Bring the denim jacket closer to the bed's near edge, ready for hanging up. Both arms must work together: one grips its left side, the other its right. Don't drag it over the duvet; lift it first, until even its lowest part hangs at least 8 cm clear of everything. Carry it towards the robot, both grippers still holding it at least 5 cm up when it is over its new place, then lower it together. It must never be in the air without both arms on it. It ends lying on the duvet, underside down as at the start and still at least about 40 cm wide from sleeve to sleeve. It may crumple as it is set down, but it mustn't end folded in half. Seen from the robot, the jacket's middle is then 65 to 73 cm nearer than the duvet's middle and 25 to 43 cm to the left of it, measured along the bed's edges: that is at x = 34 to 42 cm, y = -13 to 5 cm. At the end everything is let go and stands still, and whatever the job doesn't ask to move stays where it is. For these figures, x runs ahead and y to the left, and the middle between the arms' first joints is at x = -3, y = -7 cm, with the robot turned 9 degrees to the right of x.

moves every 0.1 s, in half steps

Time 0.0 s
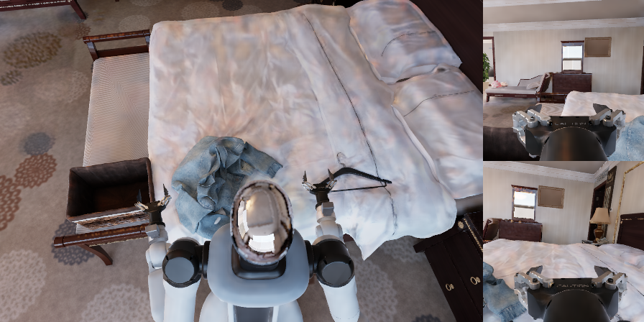C559 R582785413498508600600491503102e589781248 L401780390473500596596499527101e448770231

R474504514492500504500 L512504493493510503500
R446506529483500508500 L522510486485520504500
R443494531487498508500 L517508485484518506500e418432468
R444490532487498508500e510530556 L517506485485518507500e410424472
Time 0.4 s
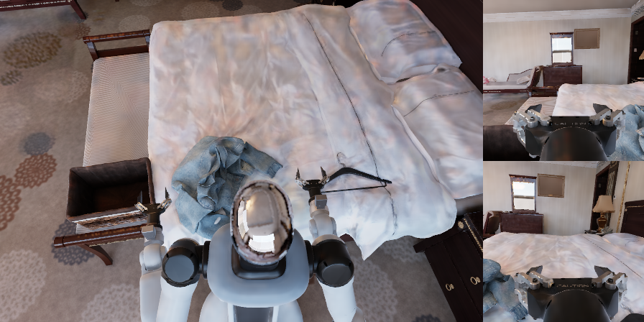C559 R573787418498519598600496503102e587786255 L405782387484508598599503516101e439762227

R440500534483498508500e511534568 L530510484483524508500
R440490532488496507500 L522508486485520507500
R441492533489498509500 L519506486485520507500
R437500535483498510500e491534584 L523508484483522508500
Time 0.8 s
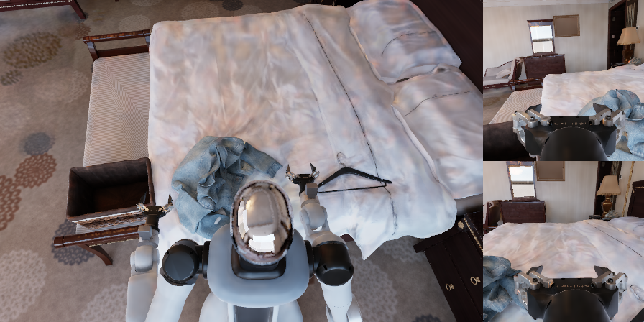C559 R562789424496531595600503504102e587792268 L410784385499518598600508500101e429751224

R443496534487498508500e505526581 L520506485485520507500
R445496535487498505500 L520506485485520504500
R437504535483498508500 L521510483482522505500
R446494533487496505500e587484620 L519506486485518507500
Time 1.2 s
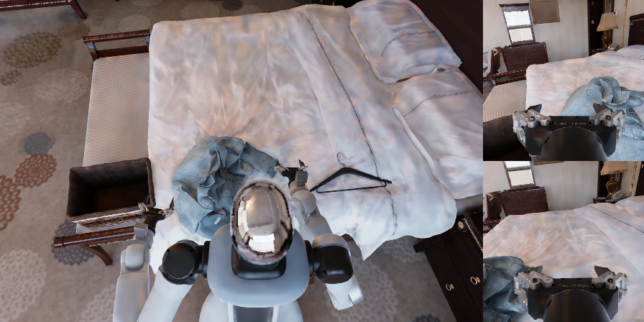C559 R552790429493541591599510503102e592795285 L414786382511529595598510486101e422744223

R450496534487496501500e572478625 L519506486485520507500
R442500538485498504500 L526508484484524506500
R446496536488498504500 L517508485485518507500
R446496536487498505500e503484602 L517510485485518507500
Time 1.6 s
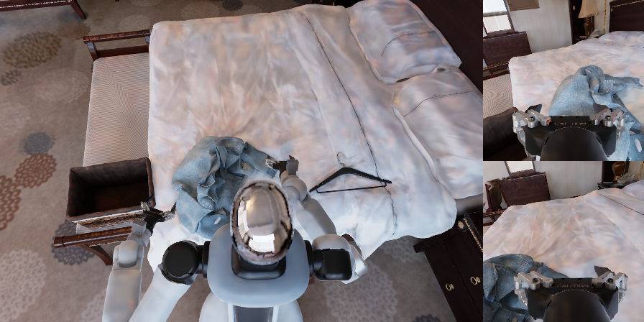C559 R539791435489552585599515503102e600792309 L418788378524540588594512469101e415736225

R441502537483498508500e495480606 L524508483484522506500
R452496535487498505500 L519506486487520505500
R449498535487500505500 L517508485484520506500
R439506536483500508500e464484584 L520512485481522506500
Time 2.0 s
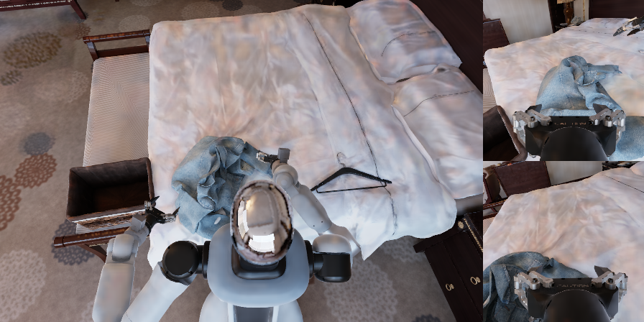C559 R530792441487560579598519502102e596790324 L423790376533550580589511456101e408731228

R446500533485498507500e479476577 L516508487487518505500
R451500537485498507500 L518510488487520505500
R445508538482500509500 L522516486481524506500
R451508532485500507500e478470565 L517512492485518507500
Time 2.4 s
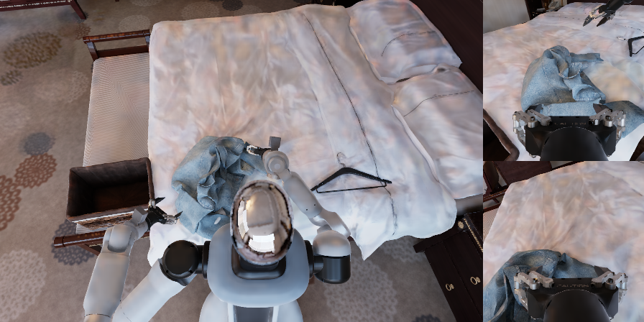C559 R517793447481569570596527500102e588786340 L428792373543561566580508440101e399726234

R457508531485500507500e495460567 L517514492487518505500
R467514533483500503500 L523516491485520504500
R467512533485500504500 L517514497487518505500
R475508519491500503500e505468539 L508510498492510504500
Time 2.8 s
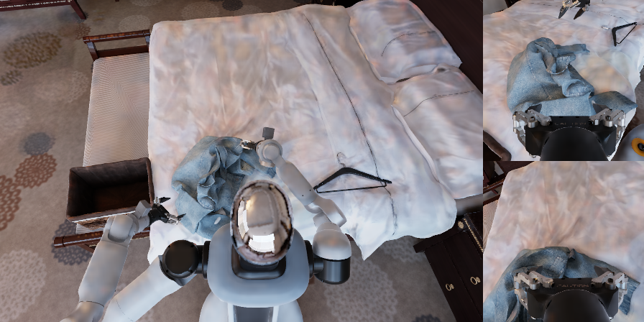C559 R509796453477575562595531498102e585780350 L432795372549568555572505430101e391724242

R487512515493500503500e525462534 L508514503493508503500
R498514518494500501500 L511518505493510503500
R498518518492500502500 L513518506493510503500
R494516513493500503500e517470524 L509514504493508503500
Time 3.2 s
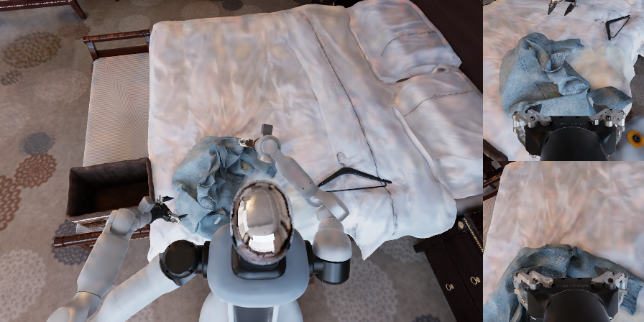C559 R507799455475578558594533496102e587775355 L434798373551571549567503426101e387723248

R492512512496500502500e527462528 L508510506494506501500
R503510514496500499500 L507510505494506501500
R499510512 L507510505494506501500
R498510511494500501500e515468520 L507510505496506502500
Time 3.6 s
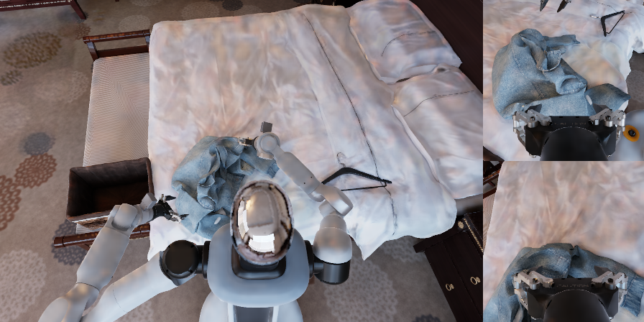C559 R506801457474579555594534496102e590770359 L436800373552574544564501423101e383722253

R495508507e525460524 L505508503
R508500510 L502504501
R505502503 Le495492507
Le495492507
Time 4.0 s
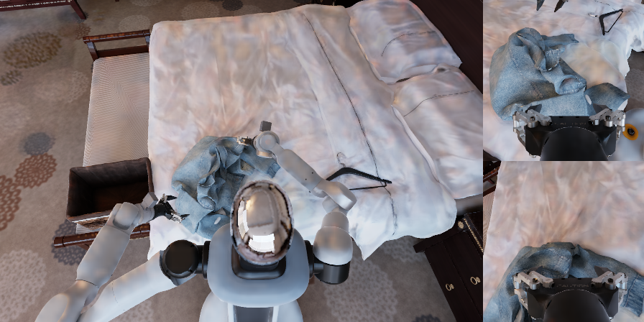C559 R505801458474580554594534495102e592766362 L436801374552574543563501422101e382721255

hold
hold
hold
R496526517 L515522513
R487550533 L530542523
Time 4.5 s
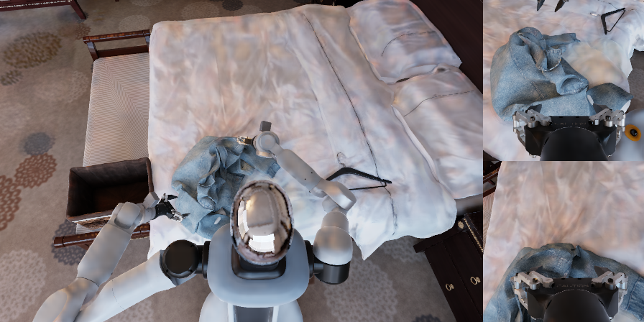C559 R505804460474580555594534495102e591766362 L438804376551574544564501423101e381721258

R486556531 L535546519
R484556530e489482519 L535546519
R484558535e487476523 L536550525
R491550535 L535546519
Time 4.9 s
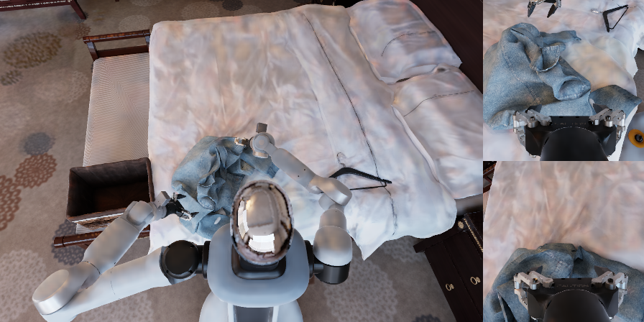C559 R502814466473580554594534495102e589764365 L444812380552574544563501423101e376720269

R488552535 L533546520
R482556536 L535550524
R489544527e478484519 L528540516
R489542527e476480520 L527540514
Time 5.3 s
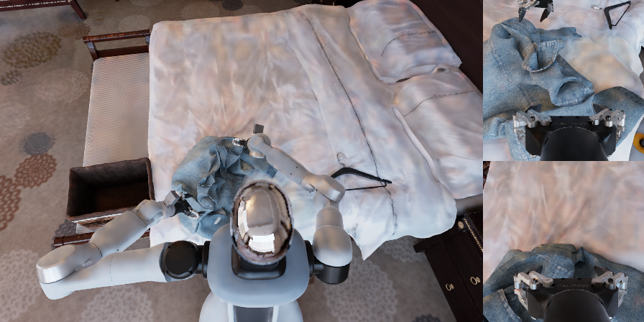C559 R499825472473580554594534495102e583763367 L450821385552574543563501422101e372717286

R487542537 L530544520
R491530523 L520534509
R492528516 L515532506
R490528522 L518532512
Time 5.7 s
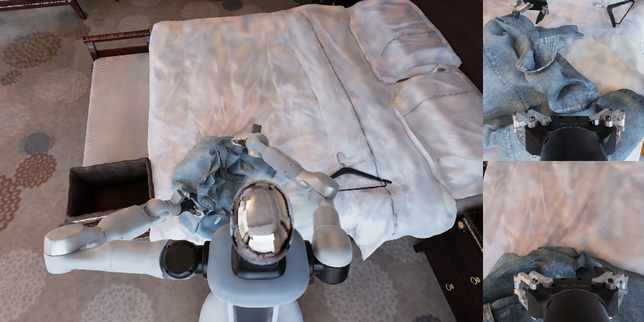C559 R497832478474580554594534495102e577761370 L455827389552574544563501423101e371714303

R490532522e471484514 L522534510
R494518513e485482514 L512522503
R498512513 L509518501
R494514513 L508518506
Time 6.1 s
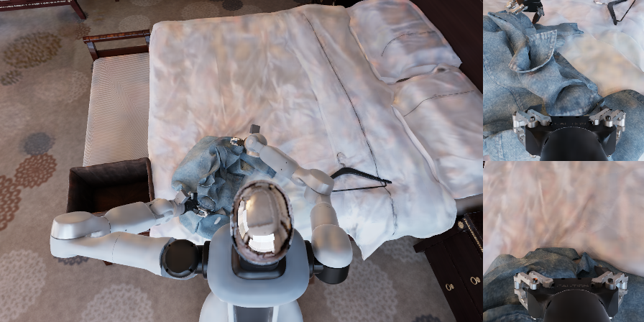C559 R495836481474580554594534495102e573759372 L458831391552574543563501422101e372713312

R494516513 L511518505
R493512510 L509516504
R494510508 L508512506
R494512508 L508514506
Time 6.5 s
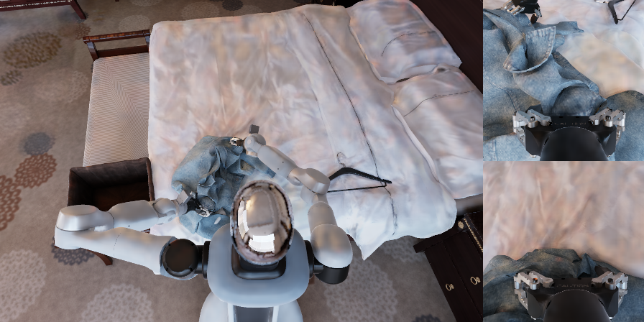C559 R495839483474580554594534495102e569758373 L460834393552574543563501422101e374713319

R494510508e487486508 L508514503
R495508507e490486510 L506512502
R497502505500500500460 L503508499497500501460
R496498502500500500460 L498506499497500501460
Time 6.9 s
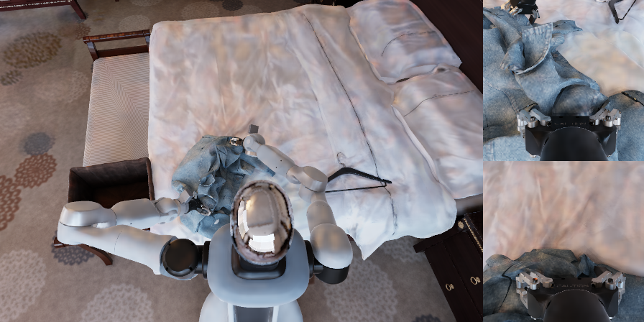C559 R494840484474580554594534495096e567756374 L461835394552574543563501422088e375713322

R497500501500500500460 L498504496498500499460
R498502499500500500460 L497504498500500500460
R498502499500500500460 L497506498499500502460
R498502499500500500460 L497506498499500502460
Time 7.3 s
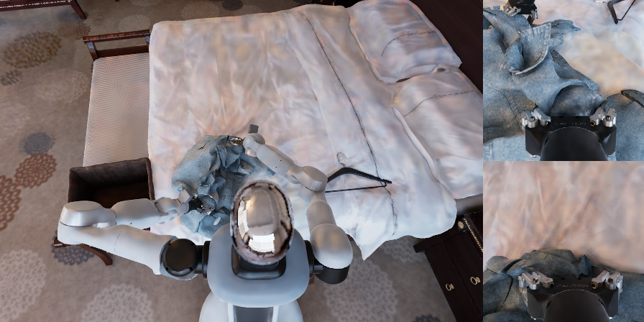C559 R494840484474580554594534495092e567756374 L461835394553574543562500422083e375713322

L497504498
L497504498
L497504498
L497504498
L497504498
L497504498
L497504498
L497502498
L497502498
L497504498
L498502499
L498502499
hold
R501454496 L498458499
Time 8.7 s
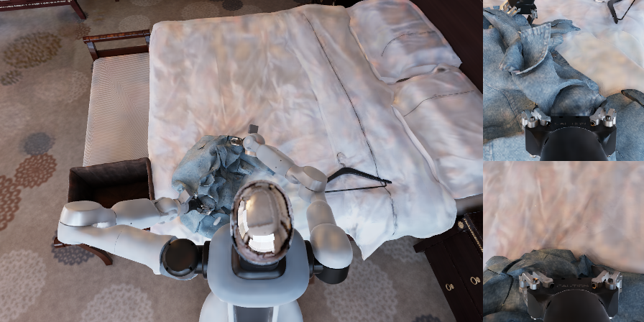C559 R494840483474580554594534495091e568756374 L460835393552575542563501422083e374713319

R501408496 L498414499498498499490
R499372504503500502460 L510380507503500492490
R500360510505500503460 L521368515504502491490
R503362507503500502460 L519364518506500492490
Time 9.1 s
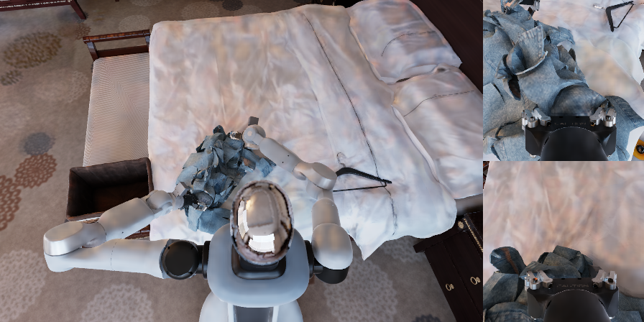C559 R494820481474581552594533494079e575751376 L458817391551576539564497423082e371714301

R502360508504500501460 L519362518507502493490
R500360510 L518366517507502493490
R502360508 L515366517507502493490
R504360508 L514368515507502493490
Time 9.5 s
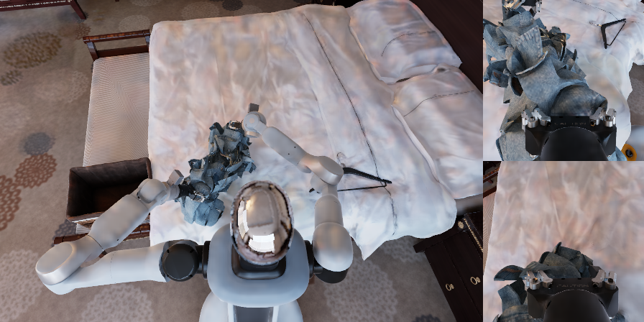C559 R493797480474581552594533495079e578744378 L459795392553575539564495423082e372718288

R504360508 L513368513507502493490
R509368501e520432516 L513374509506504495490
R512374496e524430514 L510380507508506496490
R531392483508506496490 L508404496507514497490
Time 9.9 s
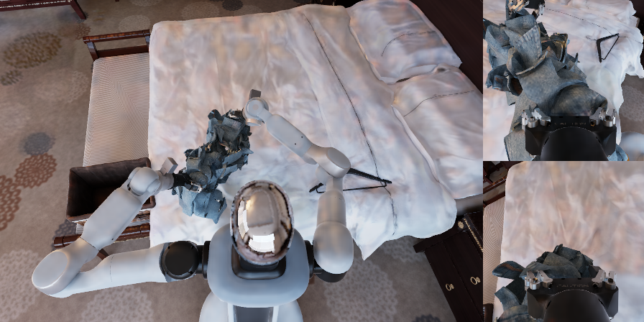C559 R494778478474581552594534495079e581734381 L459776393556573540563493423082e372717285

R537410467508508496490 L504418483504518498490
R539438454505506496490 L500440483506520499490
R545456451505508496490e559466487 L497464483504520501490
R543468454506508495490e559462487 L498476482503518499490
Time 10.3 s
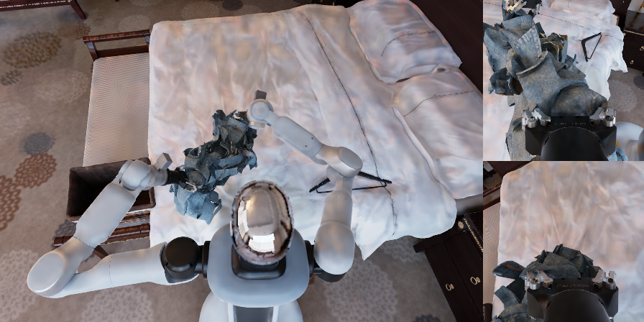C559 R503768468481581556595530489079e591730379 L458766388561573531551493414082e372713283

R549472453507506493490 L499476484504518498490
R547476449506506495490 L500480483504520498490
R550480445506508495490 L498482482506520499490
R531484465505506496490e541460487 L502486489506512499490
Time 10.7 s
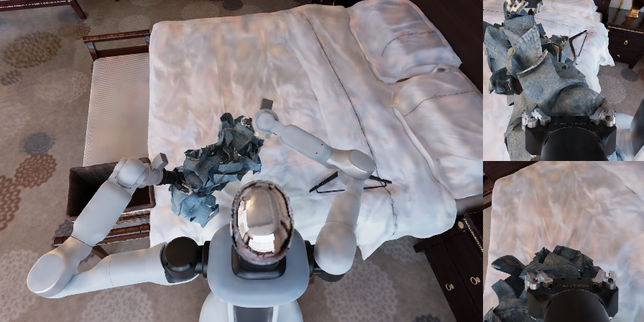C559 R511766457487580558595526485079e600727376 L457765384565573523541493409082e372713283

R531484465505504496490e541448487 L502486489504512498490
R545476458507506493490 L502484482504518498490e498514506
R549476446507508493490 L501484481503522499490e499514509
R529484464505506496490 L505484493506514499490
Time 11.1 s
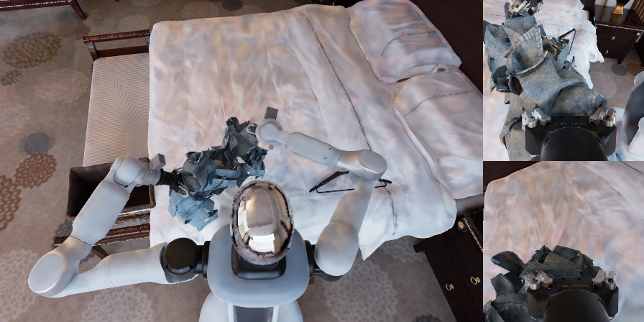C559 R518765448492579561596523482079e608721373 L457764380567572516531492405082e372714284

R529484464505504496490e530450484 L505484493506514499490
R539482454505508496490e535440480 L503484485504518498490
R545474451507508493490 L505482486504520498490
R531480465506504495490 L503484495504514501490
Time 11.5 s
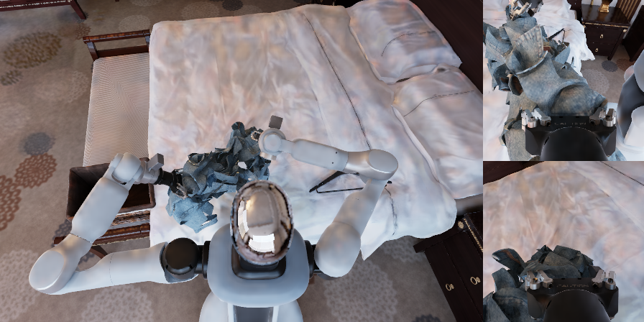C559 R524764438498578562595520478079e613714370 L456764378569572509521492403082e372714286

R525484471505504496490 L503486495504512501490
R524484473504504498490e517448485 L503486492504512498490
R522484474504504498490e517438485 L505486493504510498490
R525478485505504496490 L503486495504510501490
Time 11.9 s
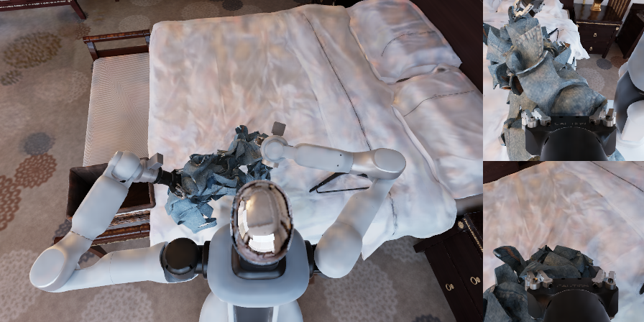C559 R528764432500578563595519476079e616707367 L456763376569572505516492402082e372714287

R519482486504504498490 L503488495504510501490
R515488489e507458490 L504486498504508498490
R512488489504502498490e505446489 L506486499504506498490
R516482494505502496490 L506488499504506498490
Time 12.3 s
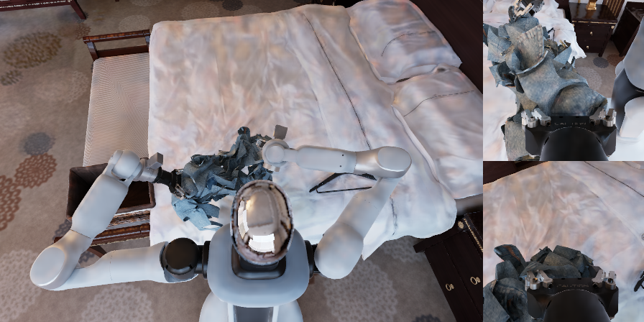C559 R530764429502577563595518475079e617701365 L456763375569572503512492401082e372714288

R513484492 L505488496506506499490
R513488492503504499490e502464489 L504488498504506501490
R511488495e500456490 L505488496503506499490
R508484503 L506488499504504498490
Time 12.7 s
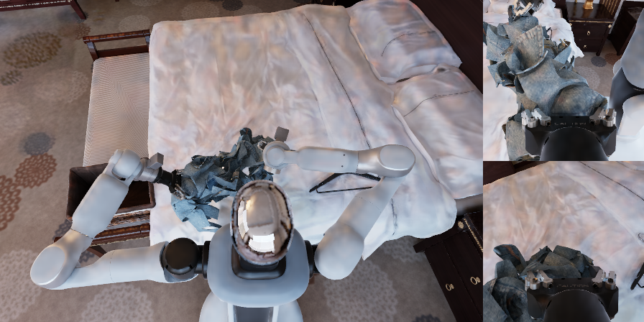C559 R531763427503577564595517474079e617696364 L456763374569572502510492401082e372714289

R504486505 L503488502
R502490504 L503488502
R502490504 L504490501
R502492504 L504492501
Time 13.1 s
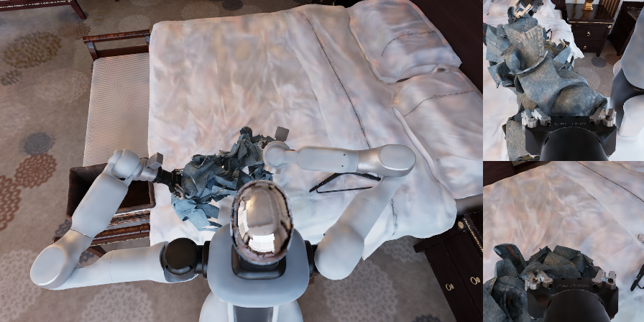C559 R532762428504577564595517474079e617695364 L456762375570572502510494401082e372714288

R502494501 L503494499
R502496501 L500496500
hold
hold
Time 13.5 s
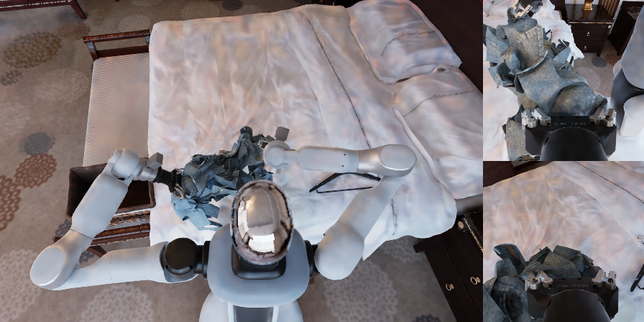C559 R532762428504577564595518474079e617695364 L457761375570572502509494401082e372714288

hold
hold
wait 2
R501530498498500499490 L501530498
R501560498498500496490 L499560497498500499490
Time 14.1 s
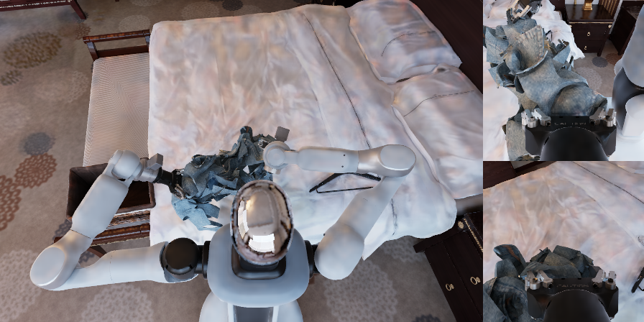C559 R532764428504576565595518473079e617696364 L457764375570571503509495400082e372714288

R502584494493500495490 L498578492494500498490
R500584493493500495490 L498578492494500498490
R503582495495500497490e483508515 L498578496
R502582494495500497490e480504515 L499578494494500498490
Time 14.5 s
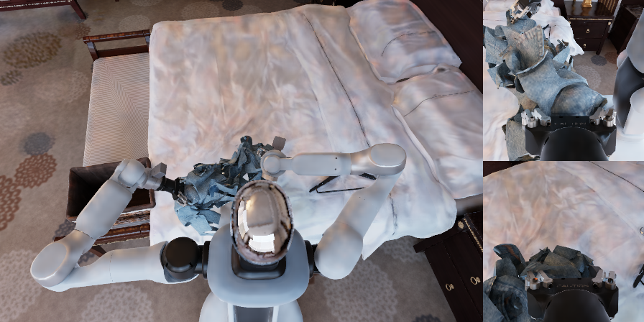C559 R532780428506578563595515473079e614700367 L457779374571570501508493401082e372714289

R505578496493502495490 L497578493494500498490
R504578498493502495490 L496580495494498498490
R503578495493502495490 L497576493494498498490
R503578495492502494490 L497576493492500497490
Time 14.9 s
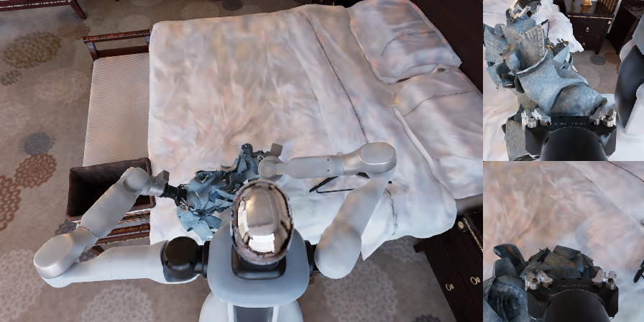C559 R533794427509580560595511471079e610704371 L457793373572569499508490401082e371714293

R502580497492502494490e468518522 L496578495492500497490
R503572499495502494490e468512522 L496572495494500498490
R504572498491502492490 L496572495492500497490
R501574496490502493490 L496574495489500498490
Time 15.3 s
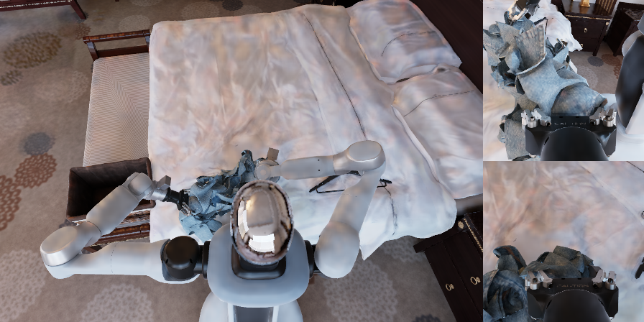C559 R533807429513581557595506469079e605708374 L457805374575566497507487401082e371715300

R502570494490502493490 L495574494490498500490
R502552487492500494490 L492556490492498502490e502492536
R498540492493498495490 L490548486492498502490e504486534
R497540491493498495490 L490548490492498502490
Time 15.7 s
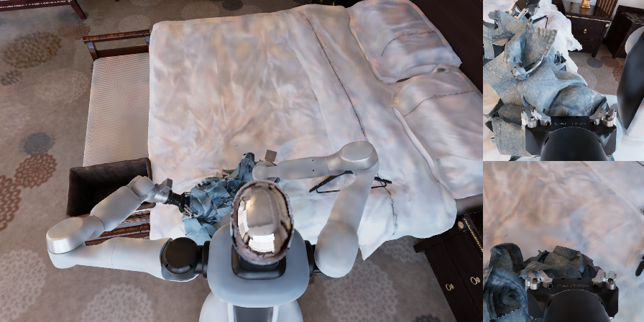C559 R534814429516583554595502468078e601711376 L457813374576564495507484402083e372715306

R496544488492500497490 L488546489493500503490
R497542483492498497490 L488542489493500503490
R500538483492498497490e482504509 L491536492
R500536483493498495490e483502508 L493530493
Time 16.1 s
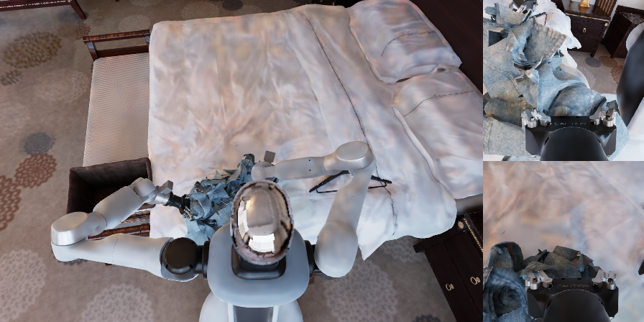C559 R534818430517583553594501467078e599713377 L457818373577564494507482402082e372715311

R500532483493498495490 L493528493
R500534483492500497490 L493528493494498501490
R502536479492500497490 L494530491494500501490e505496525
R500532478492498497490 L492526490e504492522
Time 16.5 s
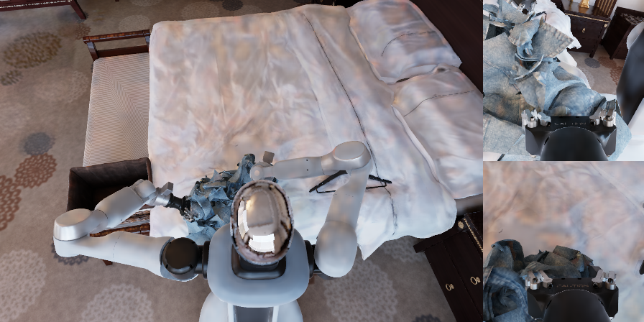C559 R534821430518584552594500467078e597714378 L457822373577563492507480402082e373715314

R500528478494498498490 L492516494
R501522481494498498490 L496508499
R500518483 L497508501
R499516484 L497508501
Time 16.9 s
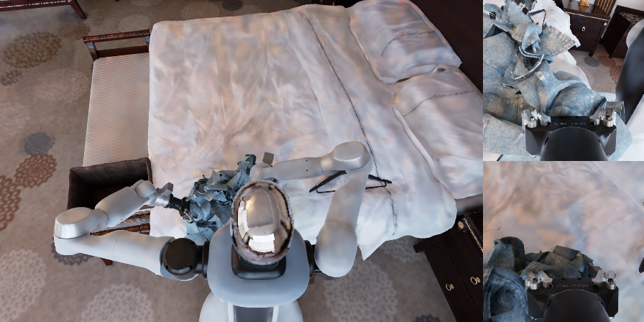C559 R534823429519584551594499467078e597714378 L456823372577564492507480402082e373715315

R499514484 L497506501
R499512487 L497504501
R500508490 L497504501
R498508492
